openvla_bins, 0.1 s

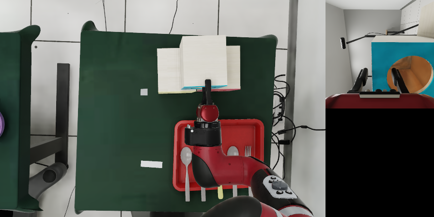R 129 -72 802, -2 -100 -2, -1 -2 100, 44. Camera 1050, 1 2 -100

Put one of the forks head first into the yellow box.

128 132 128 128 128 128 252
